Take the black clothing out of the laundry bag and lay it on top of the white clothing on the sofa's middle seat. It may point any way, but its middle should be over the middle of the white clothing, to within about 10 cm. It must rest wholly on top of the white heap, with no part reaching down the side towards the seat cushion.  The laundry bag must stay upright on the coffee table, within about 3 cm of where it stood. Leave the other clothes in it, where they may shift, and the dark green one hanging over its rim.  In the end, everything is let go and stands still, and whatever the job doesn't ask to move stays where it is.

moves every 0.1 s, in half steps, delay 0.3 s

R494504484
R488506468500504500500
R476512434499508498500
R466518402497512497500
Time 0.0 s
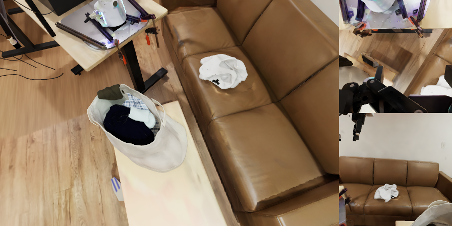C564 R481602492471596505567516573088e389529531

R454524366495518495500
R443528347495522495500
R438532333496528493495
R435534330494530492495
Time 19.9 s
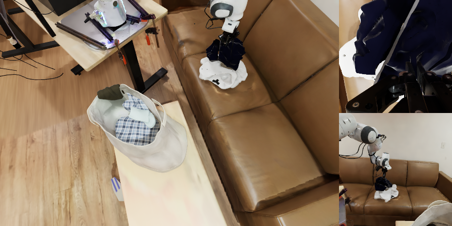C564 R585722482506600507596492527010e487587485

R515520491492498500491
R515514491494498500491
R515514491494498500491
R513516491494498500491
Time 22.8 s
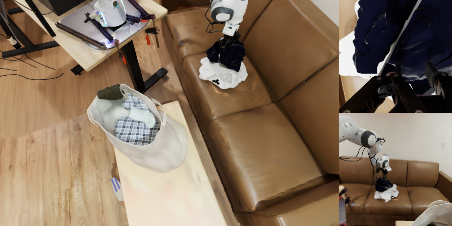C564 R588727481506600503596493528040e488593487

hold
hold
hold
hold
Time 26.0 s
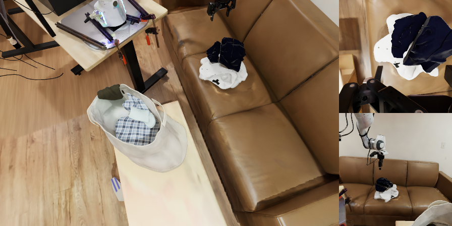C564 R565676485506600503596493528088e463545491

R502506501
R502506501
R502506501
R502504499
R502504499
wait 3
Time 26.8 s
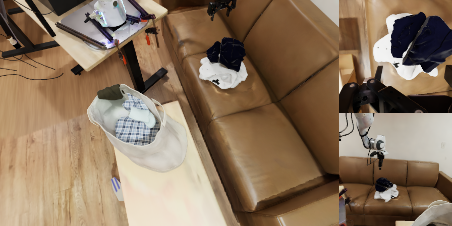C564 R565676485506600503596493528088e463545491

hold
hold
hold
hold
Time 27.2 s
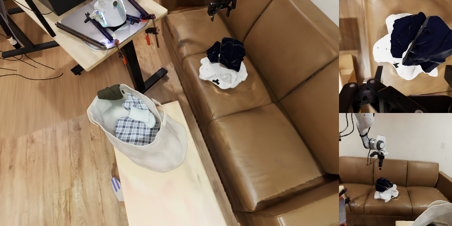C564 R565677485506600503596493528088e464545491

hold
hold
hold
hold
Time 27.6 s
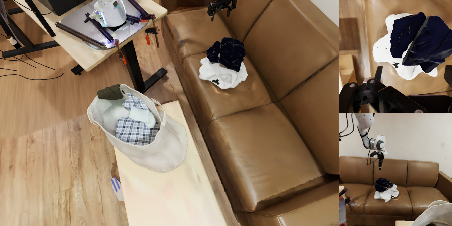C564 R565677485506600503596493528088e464545491

hold
hold
hold
hold
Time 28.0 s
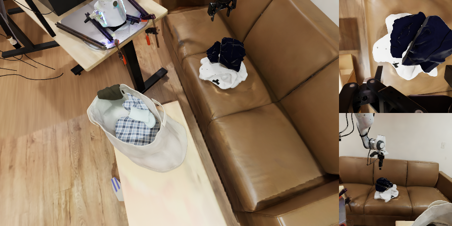C564 R565677485506600503596493528088e464545491

done
